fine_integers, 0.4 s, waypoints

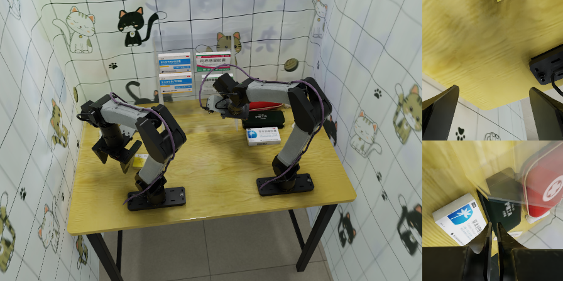R 276 -121 107, 52 -6 -85, 82 -23 52, 6. L 99 358 103, 7 -5 -100, -59 -81 0, 87. Camera -692 134 1069, 66 -9 -74, -13 -99 0
27628,-12147,10708,21385,16603,5455,629,9856,35832,10347,29563,-9654,1245,8659

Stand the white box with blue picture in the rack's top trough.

25219,-18274,7234,20985,18998,2110,528,9861,35830,10346,29560,-9665,1261,8700
